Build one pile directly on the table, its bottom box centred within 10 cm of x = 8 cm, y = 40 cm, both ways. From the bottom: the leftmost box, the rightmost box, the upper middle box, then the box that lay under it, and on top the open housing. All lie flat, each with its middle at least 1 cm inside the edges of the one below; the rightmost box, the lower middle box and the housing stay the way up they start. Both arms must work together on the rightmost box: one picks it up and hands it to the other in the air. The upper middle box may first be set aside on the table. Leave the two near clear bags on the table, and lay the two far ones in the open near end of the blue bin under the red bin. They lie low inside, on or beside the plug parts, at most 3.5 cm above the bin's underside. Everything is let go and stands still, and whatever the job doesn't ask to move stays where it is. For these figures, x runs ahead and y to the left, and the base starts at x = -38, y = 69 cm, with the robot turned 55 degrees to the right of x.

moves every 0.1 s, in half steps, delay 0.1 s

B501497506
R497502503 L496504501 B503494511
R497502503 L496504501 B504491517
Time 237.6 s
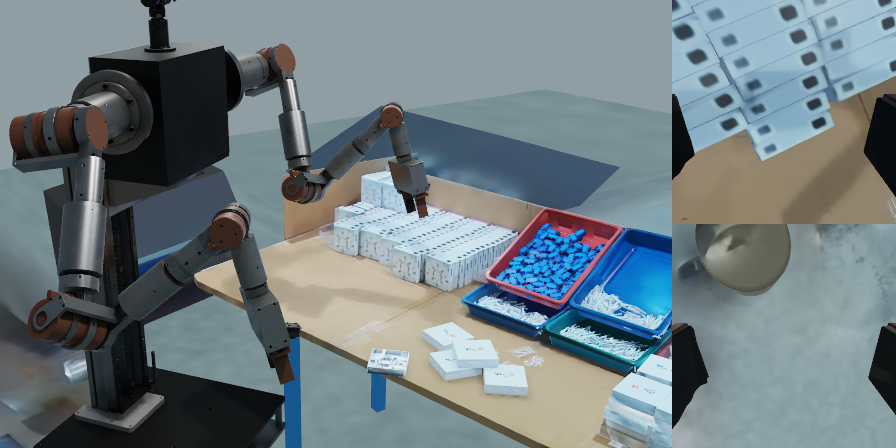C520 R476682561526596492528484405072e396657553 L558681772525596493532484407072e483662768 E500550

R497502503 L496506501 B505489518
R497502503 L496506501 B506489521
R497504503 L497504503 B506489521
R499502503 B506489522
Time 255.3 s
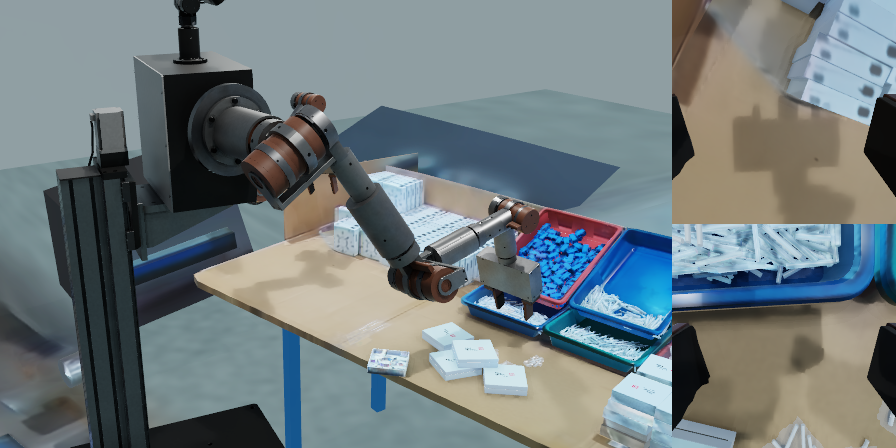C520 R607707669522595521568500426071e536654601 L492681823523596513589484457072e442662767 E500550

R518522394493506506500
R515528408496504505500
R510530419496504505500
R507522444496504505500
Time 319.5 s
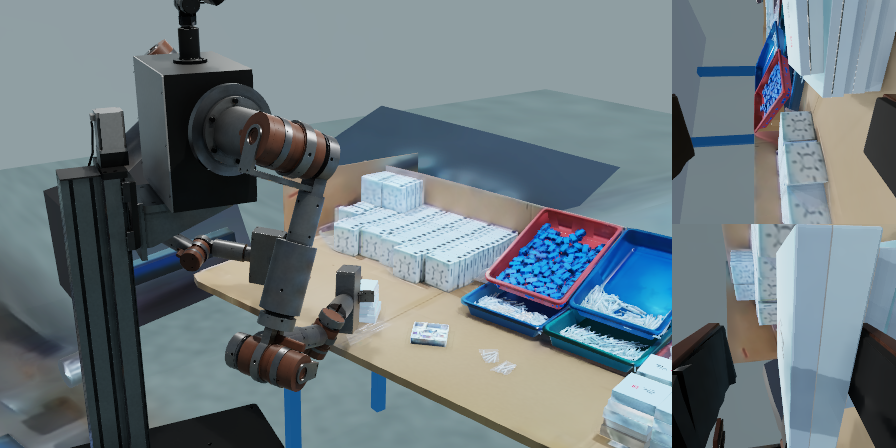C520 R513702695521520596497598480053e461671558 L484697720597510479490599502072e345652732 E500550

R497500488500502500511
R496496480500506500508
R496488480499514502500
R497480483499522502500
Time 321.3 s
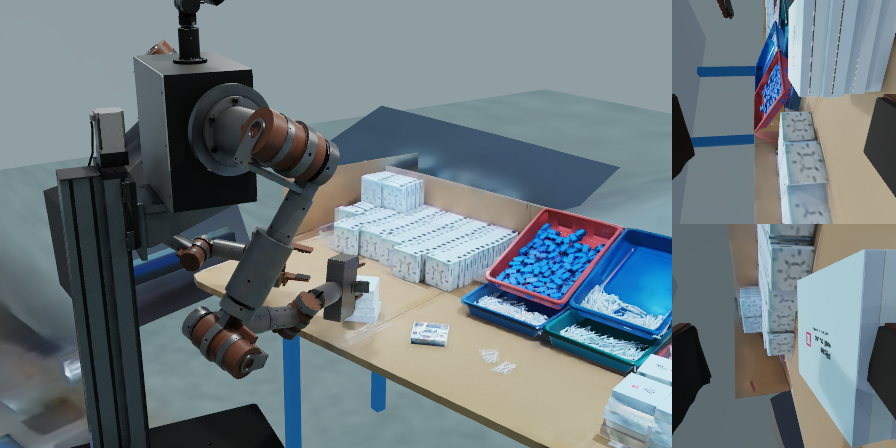C520 R514696697540520590492598481070e443666569 L484697720597510479490599502072e345652732 E500550

R509504465496488500500
R522506455494476499500
R548510456490458493500
R572512462487448494500
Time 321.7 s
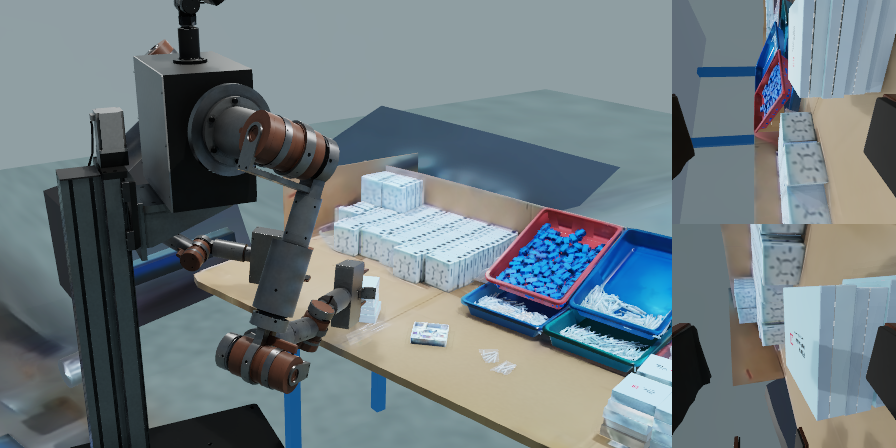C520 R517698689528523593492597478070e464668553 L484697720597510478490599502072e345652733 E500550

R590510465485442489500
R594510469484442493500e694448496
R592510471480446487500e665444518
R580508476478448481500
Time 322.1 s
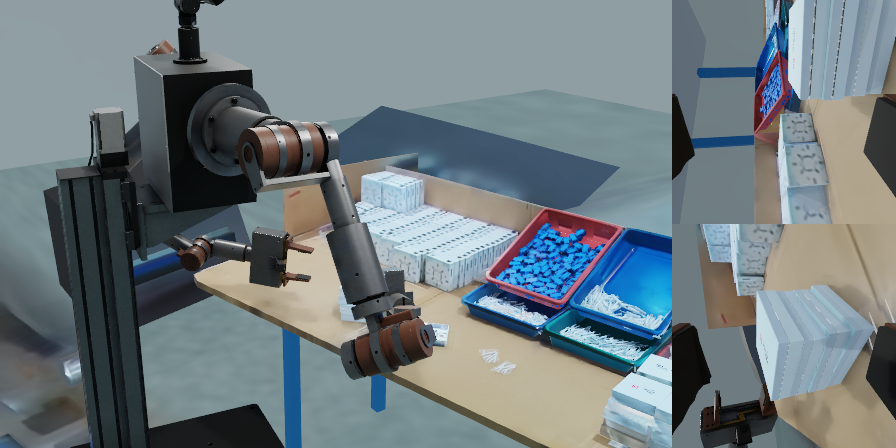C520 R532701682487534593508594466070e515661543 L484697720597510478490599502072e345652733 E500550

R569506482474456469500
R560506487471460457500
R549506489468462453500
R544502493467464451500
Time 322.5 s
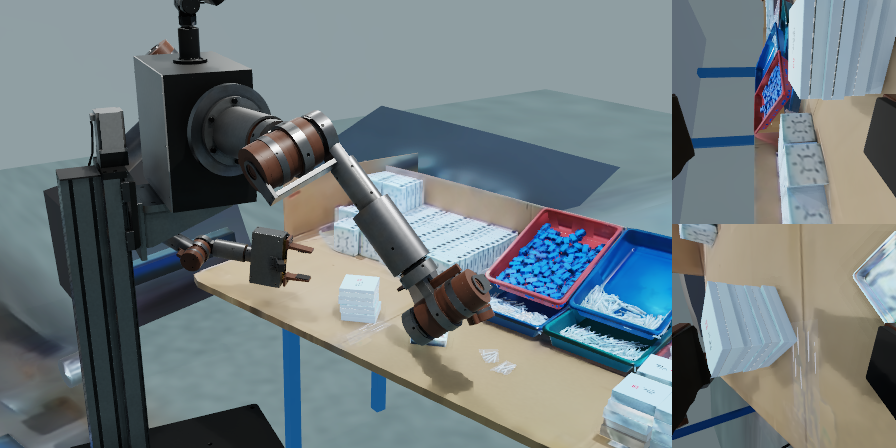C520 R545705677469559575543579456070e540649551 L484697720597510478490599502072e345652733 E500550

R541506492468462449494
R543506491468462449494
R540508489468462449500
R540504494468462449500e527474569
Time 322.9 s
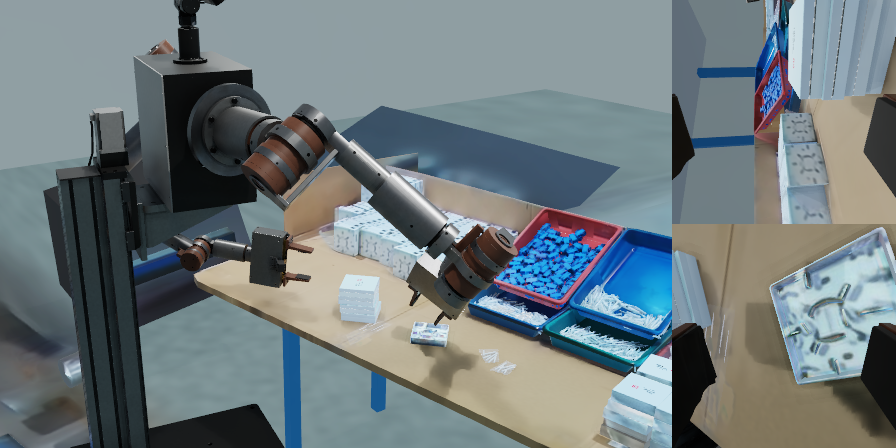C520 R554708673480586548580542457065e553638563 L484697720597510478490599502072e345652733 E500550

R536504494470466454495e517482565
R531504499476470461495
R521502498483480473500
R513498501490488483500
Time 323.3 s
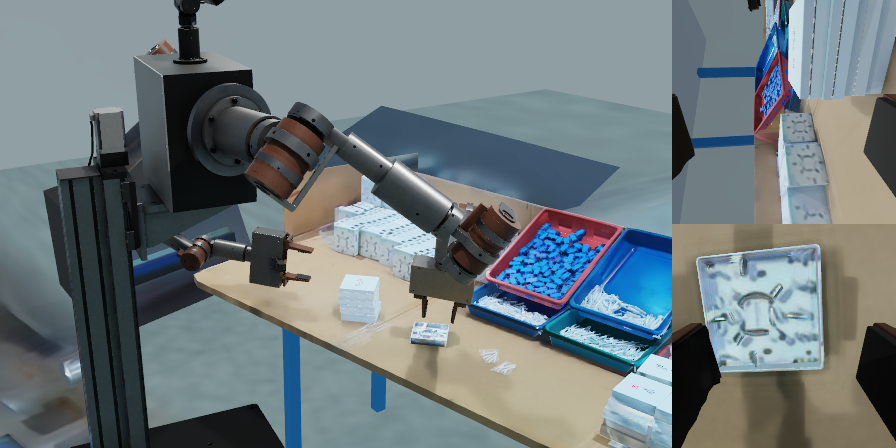C520 R561710671501597526596506474061e557634575 L484697720597510478490599502072e345652733 E500550

R504498500494494493500
hold
hold
hold
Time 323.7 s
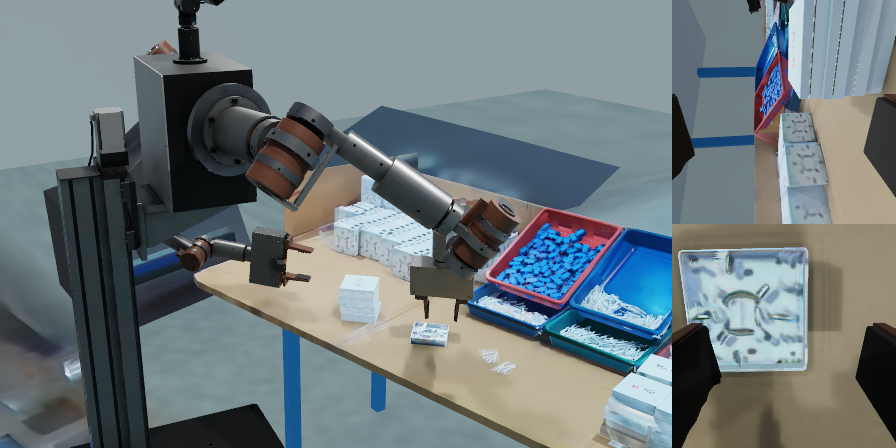C520 R563710671506597522597500477061e558633578 L484697720597510478490599502072e345652733 E500550

R502502501
R504506502
R508512506500498500485
R511518509500498500485
R512524507498498499482
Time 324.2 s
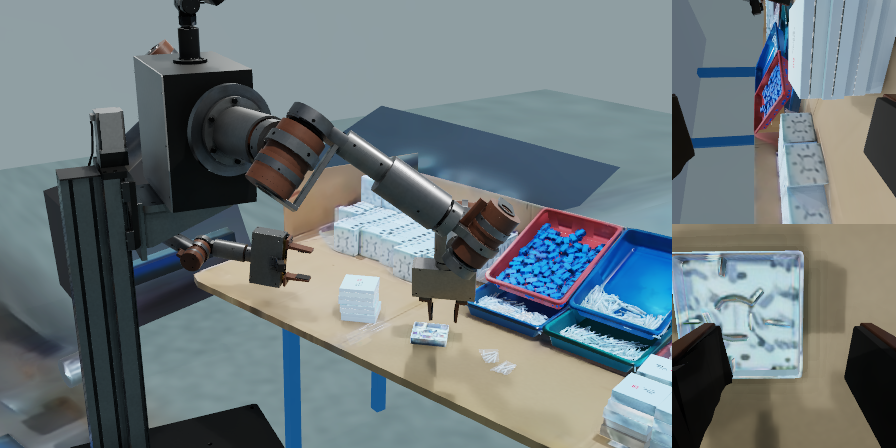C520 R564711672506597522598499478049e558633579 L484697720597510478490599502072e345652733 E500550

R512530507498498499486
R508532506500500500488
R503532503499500502491
R500528500499500502495
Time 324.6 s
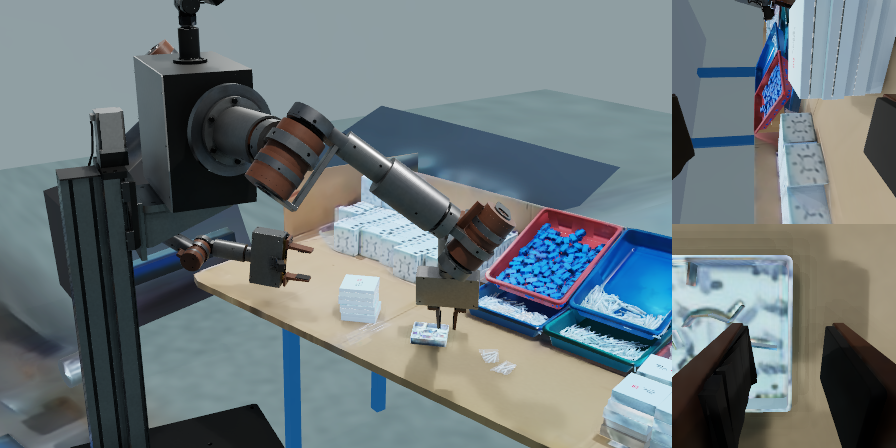C520 R567718674506597522598499479028e556636581 L484697720597510478490599502072e345652733 E500550

R498522499
R500514500
R500506500
R498502499500498500475
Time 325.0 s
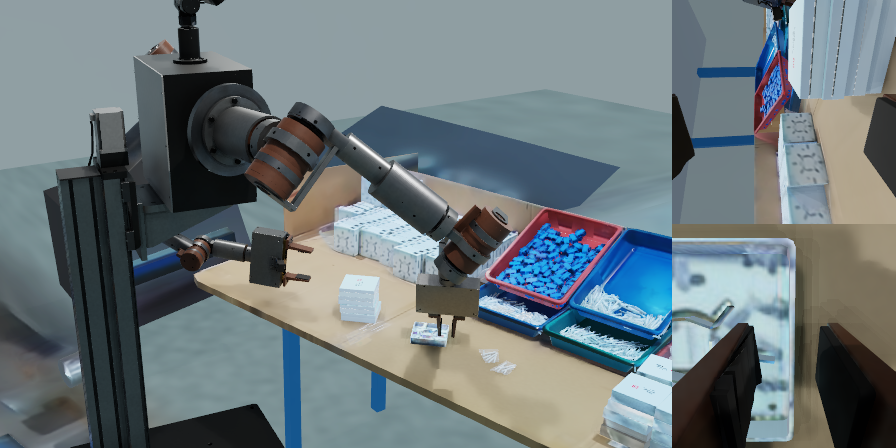C520 R567722674505598522598500479025e555637582 L484697720597510478490599502072e345652733 E500550

R500500500500500500475
R500500500500500500495
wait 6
R500490500
R500484500
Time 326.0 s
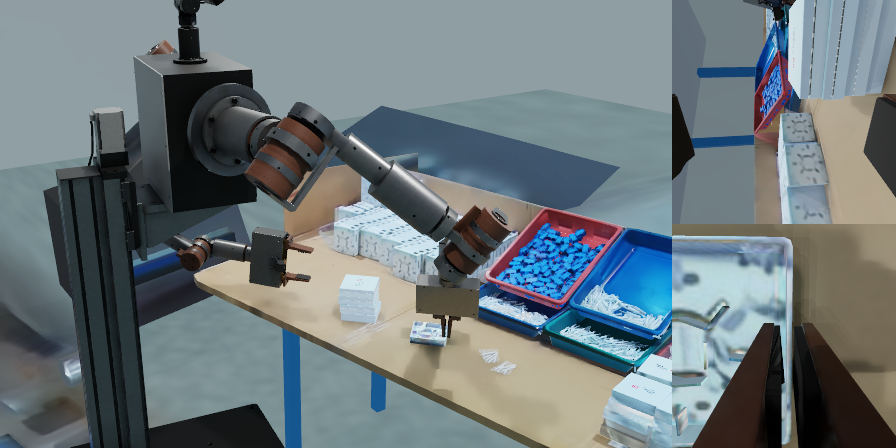C520 R567722674505597522598499480005e555637582 L484697720597510478490599502072e345652733 E500550

R496466505
R490452509
R479436519
R468424527
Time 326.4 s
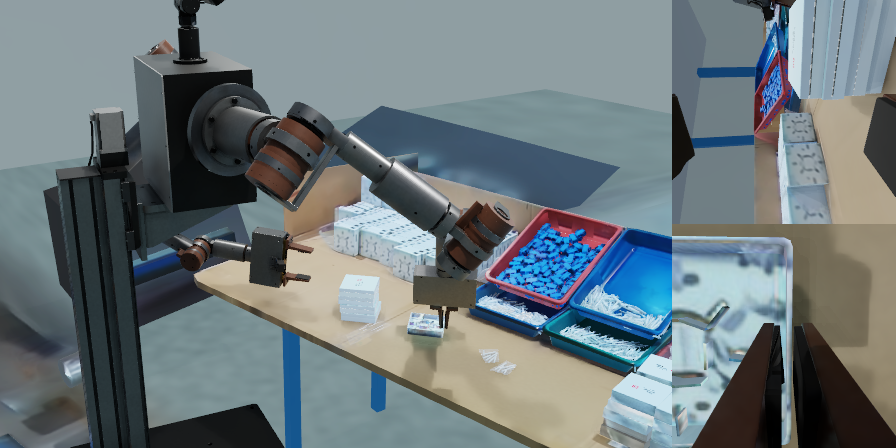C520 R564715675505598521598499480005e556635583 L484697720597510478490599502072e345652733 E500550

R457422538
R447422545
R441436550e489500554
R434452556e479508563
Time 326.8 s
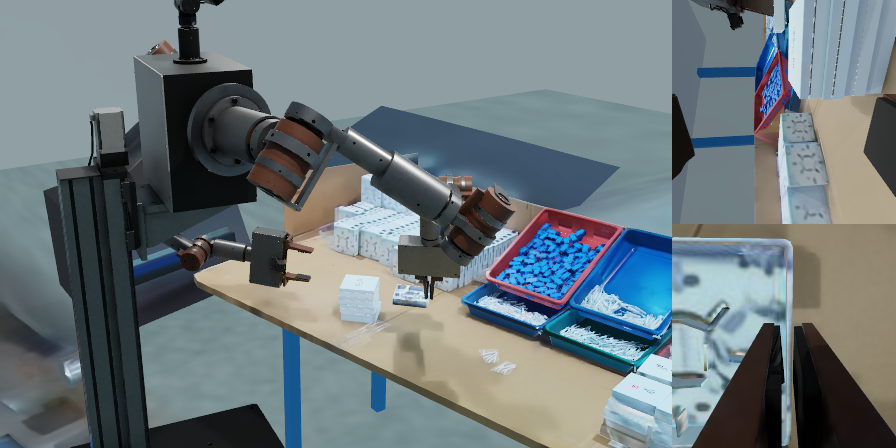C520 R555699682505598521598499479005e558631590 L484697720597510478490599502072e345652733 E500550

R422472562502502501496
R417486564
R421494561
R424502558
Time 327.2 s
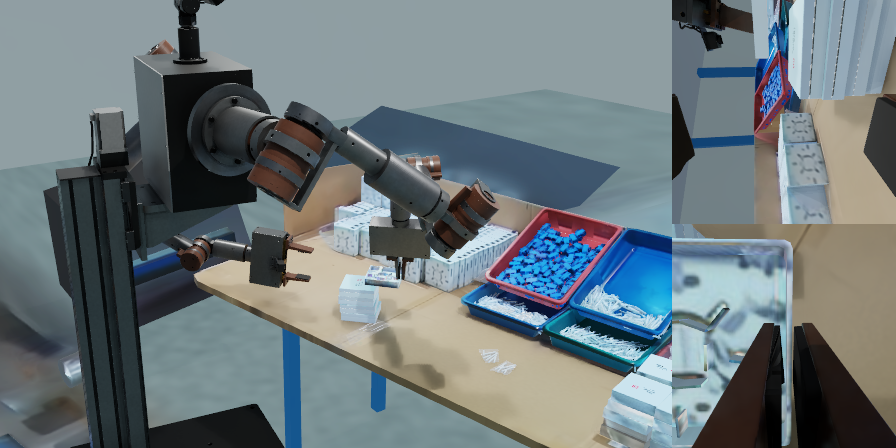C520 R538694695505597522598499479005e552634604 L484697720597510478490599502072e345652733 E500550

R439512545
R452518534e460522535
R472522518e470520519
R485522509
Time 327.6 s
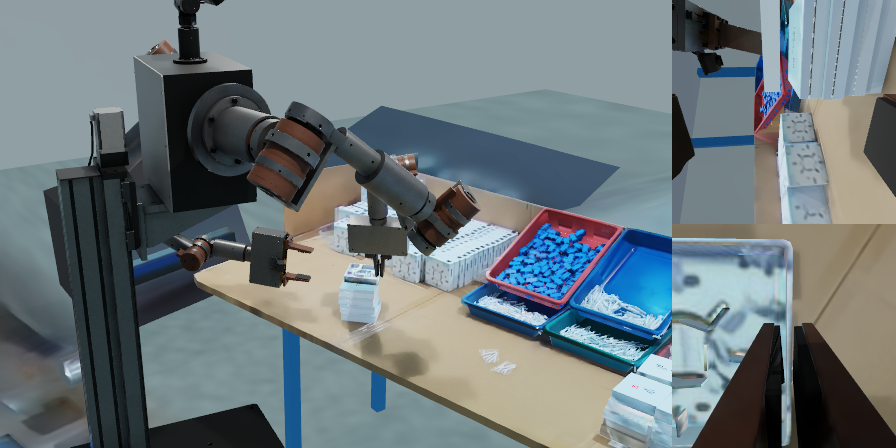C520 R527697704506597522598499479005e545637614 L484697720597510478490599502072e345652733 E500550

R494514504
R497508501
R500502500500500500522
R500500500500500500522
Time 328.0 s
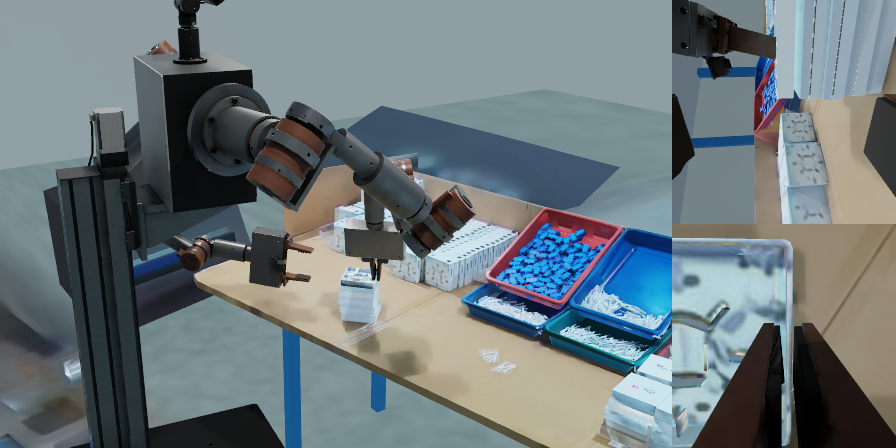C520 R526699705505597522598499478011e543638615 L484697720597510478490599502072e345652733 E500550

R500500500500500500509
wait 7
R500492500
R500486500
R509474495500500500506
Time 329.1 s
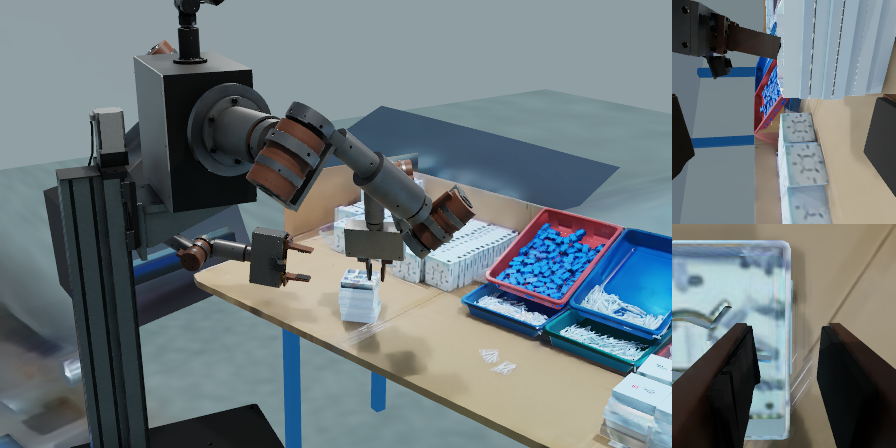C520 R526699705506597522598499478026e543638615 L484697720597510478490599502072e345652733 E500550

R516466488500500500506
R533460475501500498518
R545458463501500498517
R551464459500502500521
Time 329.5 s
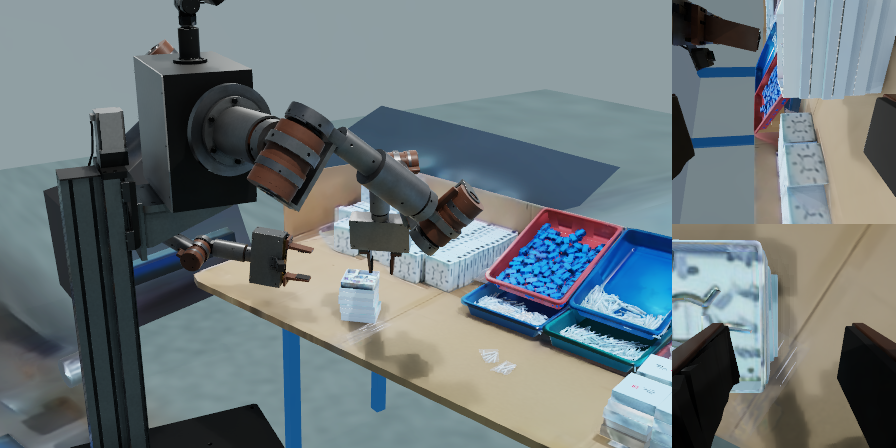C520 R530692701506597522598499479046e547635612 L484697720597510478490599502072e345652733 E500550

R553472460500502500517
R538482473500500500510
R523488484500500500506
R510494491e500504491
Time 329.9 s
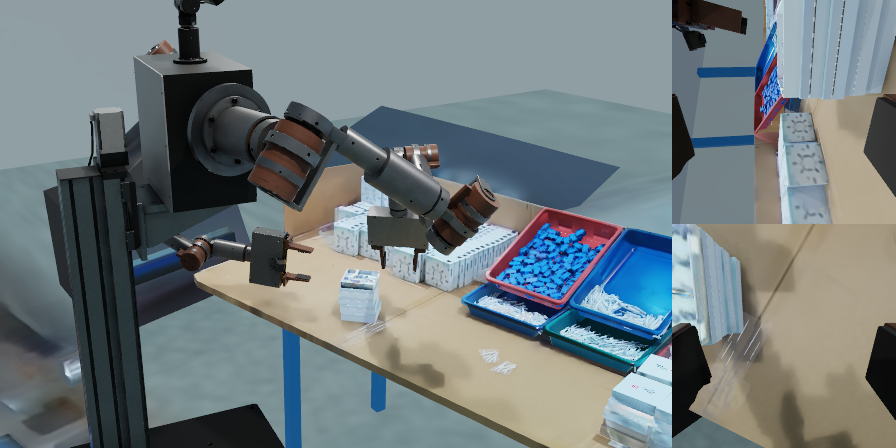C520 R539687694506598521598499478070e553632605 L484697720597510478490599502072e345652733 E500550

R503498497e496506498
hold
hold
hold
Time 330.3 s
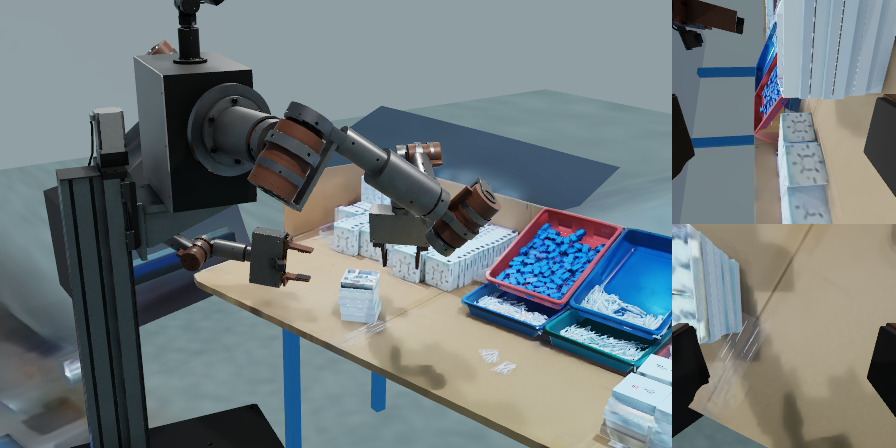C520 R540686693505597522598500478071e553633604 L484697720597510478490599502072e345652733 E500550

hold
hold
hold
hold
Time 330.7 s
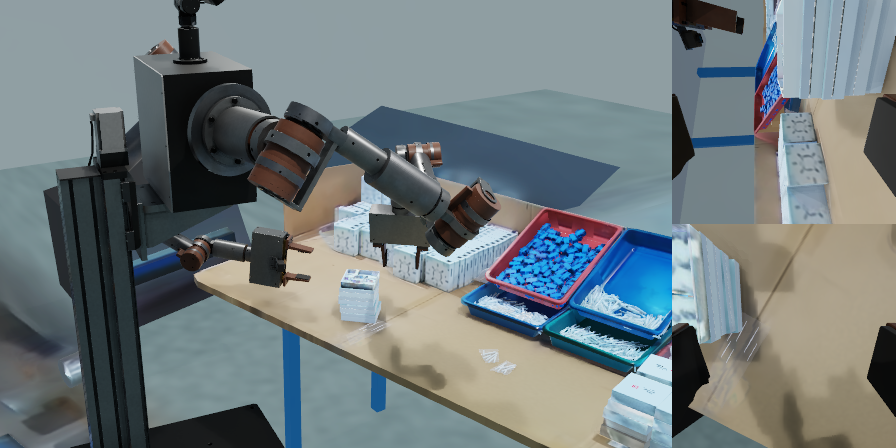C520 R540686693505597522598500478071e553633604 L484697720597510478490599502072e345652733 E500550

hold
hold
hold
hold
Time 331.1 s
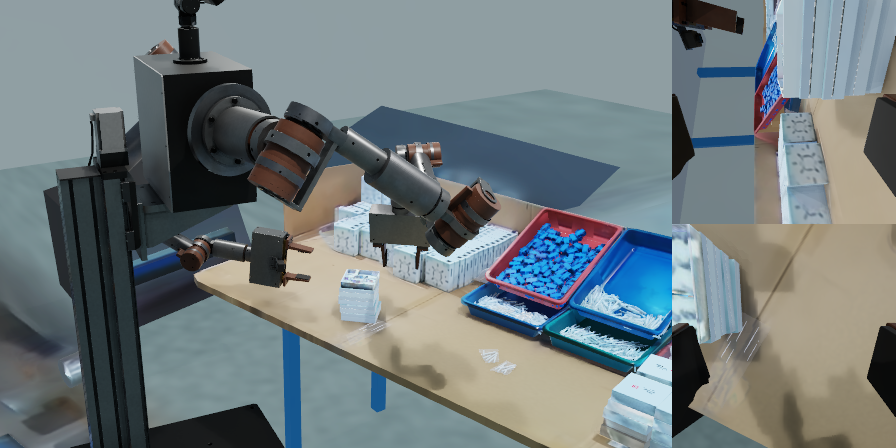C520 R540686693505597522598500478071e553633604 L484697720597510478490599502072e345652733 E500550

hold
hold
